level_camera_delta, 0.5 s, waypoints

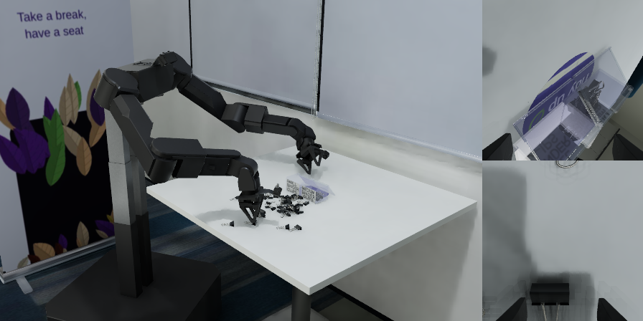R 44 770 1555, 14 99 -4, -26 -1 -97, 41. L 293 744 1950, 13 56 -82, 50 -75 -44, 60. Camera 802, 0 34 94, 100 0 0

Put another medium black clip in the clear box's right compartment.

R498507505502499501501 L500500500500500500501
